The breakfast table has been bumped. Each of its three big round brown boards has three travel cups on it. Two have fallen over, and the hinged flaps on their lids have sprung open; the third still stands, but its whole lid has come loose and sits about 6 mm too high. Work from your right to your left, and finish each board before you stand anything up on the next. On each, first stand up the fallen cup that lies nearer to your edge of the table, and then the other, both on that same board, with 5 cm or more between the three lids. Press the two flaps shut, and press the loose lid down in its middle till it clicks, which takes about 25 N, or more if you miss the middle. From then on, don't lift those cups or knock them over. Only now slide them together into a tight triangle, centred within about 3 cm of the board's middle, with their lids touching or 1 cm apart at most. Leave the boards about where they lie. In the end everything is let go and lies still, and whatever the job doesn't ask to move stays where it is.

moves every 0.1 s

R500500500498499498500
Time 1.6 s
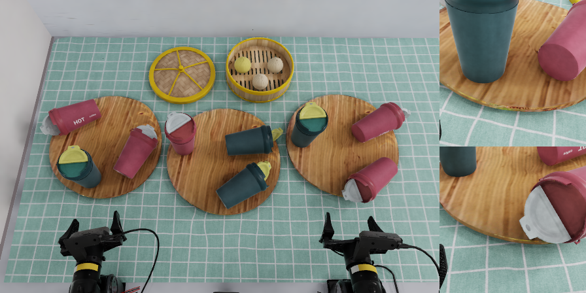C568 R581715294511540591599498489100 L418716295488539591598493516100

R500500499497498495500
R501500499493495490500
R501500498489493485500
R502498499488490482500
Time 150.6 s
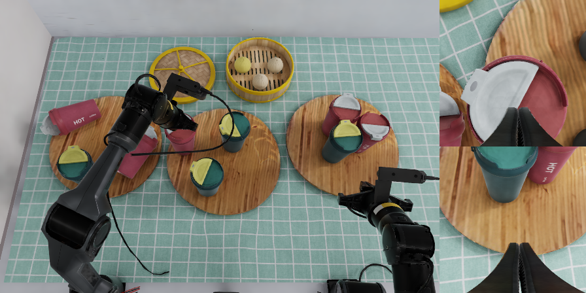C568 R582688307512574566599495488000 L472695352514594530591500458000

L503522505494500502500
L503522503496500501500
L501524501495500502500
L499527500494500503500
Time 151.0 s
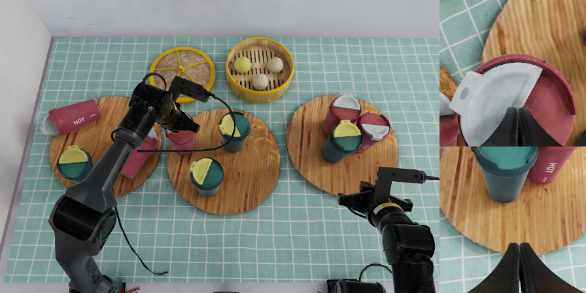C568 R582688307512574566599495487000 L472701353512596525591500458000

L498536497491500504500
L495544494488500505500
L493556490485500507500
L490567487481500509500
L489574485479499510500
L489566485481499509500
L490564485482499509500
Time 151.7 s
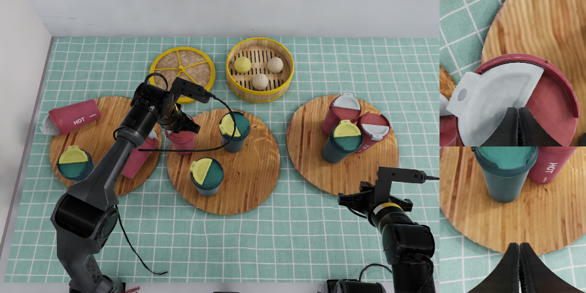C568 R582688307512574566599495487000 L472703353511596524591500458000

L490564486482500509500
L490560486483500508500
L488568482481500510500
L488568482480499510500
L487574480478499510500
L487574480479500510500
L487573480479500510500
L487573480479500510500
L487573480479499510500
L487573480479499510500
L487573480479499510500
L487573480479500510500
L487573480479500510500
L487573480479500510500
L487573480479499510500
L487573480479499510500
L487573480479499510500
L487573479479500510500
L500500500500500500500
hold
L500509500496500502500
L499511499495500502500
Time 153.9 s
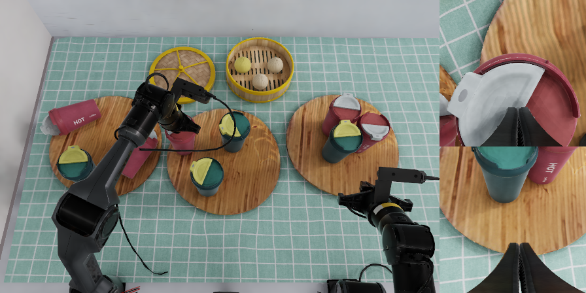C568 R582688307512574566599495487000 L472703353511597523591500458000

L499506499497500501500
L499501498499500500500
L498487497503500499500
L498474496506500497500
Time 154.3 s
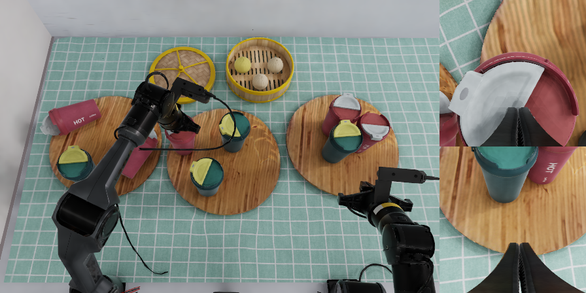C568 R582688307512574566599495487000 L472701352511596524591500458000

L498466495507500496500
L499466496507500496500
L499479498505500498500
L499489500
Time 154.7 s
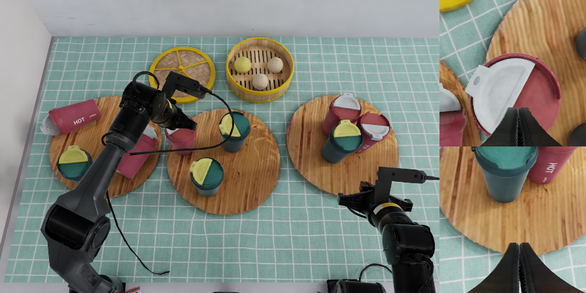C568 R582688307512574566599495487000 L471692351515594531591500458000

L500497500
hold
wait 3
R500500500500500500540 L501499497500502500540
R500500500500500500540 L503498492500505500540
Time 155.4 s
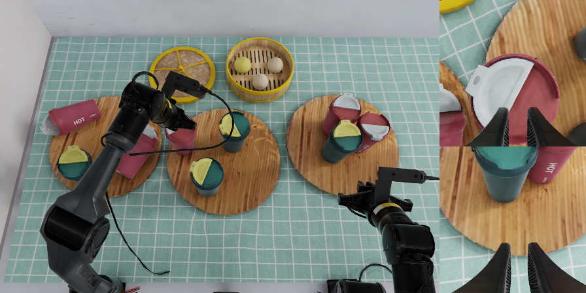C568 R582688307512574566599495487021 L471691351515594531590500457021

R500500500500500500540 L506499481500512500540
R500500500500500500540 L509500471499517501540
R500500500500500500540 L512502466499521501540
R500500500500500500538 L513503466500522500539
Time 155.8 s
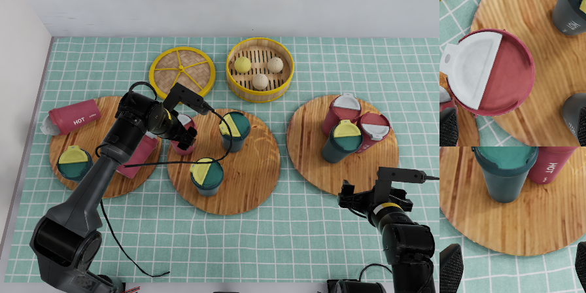C568 R582688307512574566599495487084 L473690341519594527581501441084

R500500500500500500522 L515505467501523499523
R500500500500500500508 L518506468501523499508
L521508469502523498500
L522509473502521498500
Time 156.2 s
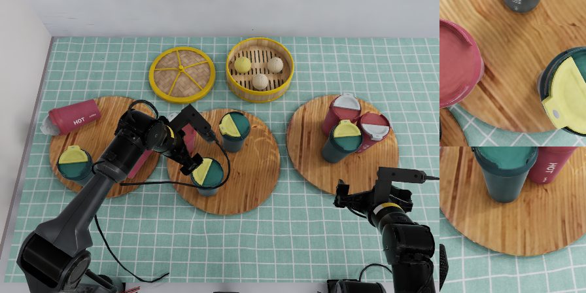C568 R582688307512574566599495487099 L478692330526594522562501422099

L517507481501515498500
L515506485501513498500
L513506487500511497500
L513506488500511497500
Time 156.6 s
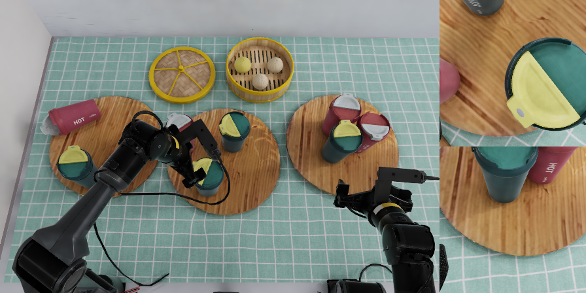C568 R582688307512574566599495487099 L482694324530594518549500413099

L511506490500509498500
L509505493500507498500
L508504494500506498500
L507504494500506498500
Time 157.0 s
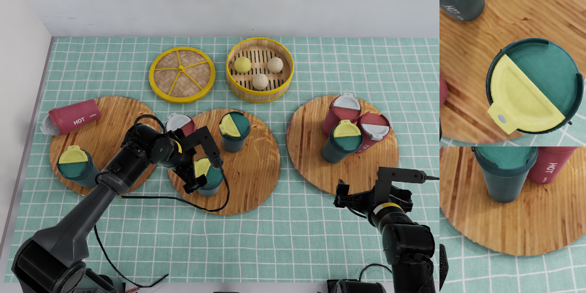C568 R582688307512574566599495487099 L484695322533593515543500410099

L507505493500507498500
L507505493500508498500
L506504494500506498500
L505503497500503499500
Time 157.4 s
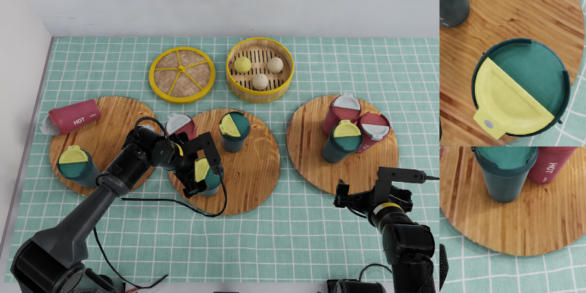C568 R582688307512574566599495487099 L486696319535593512534500406099

L504502499
L503502500
L502502501
L502501501
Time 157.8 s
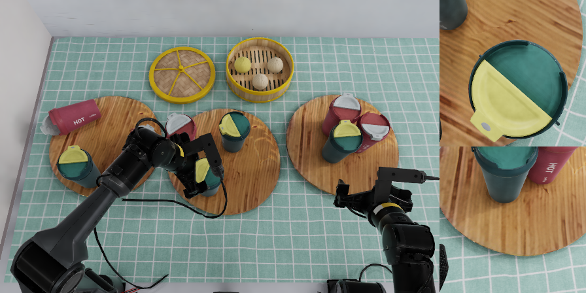C568 R582688307512574566599495487099 L486696319535593513534500406099

L502502500
L501502500
hold
hold
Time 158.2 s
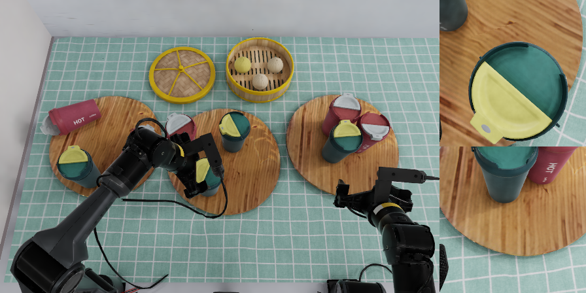C568 R582688307512574566599495487099 L486696319535593513534500406099

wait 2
L501504500
L502507501499500500500
L505516502
L508522503
